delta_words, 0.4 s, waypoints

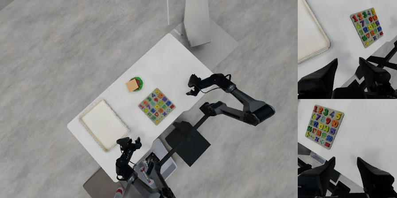R 299 824 168, -41 90 -12, 37 29 88, 59. L -99 819 -188, 21 88 42, 90 -34 27, 60. Camera 943, 0 99 12, 100 0 0

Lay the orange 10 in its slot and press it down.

R right 5 up 4 near 2 ccw 2 tipleft 2 open 1 L right 0 open 1
